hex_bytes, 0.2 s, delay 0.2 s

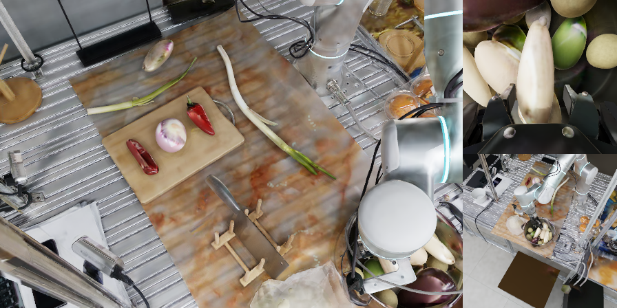R 373 897 222, 32 94 13, -91 34 -21, 62. Camera 990, 2 89 45, 100 -2 0

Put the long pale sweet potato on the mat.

8027FF8168008008005A9
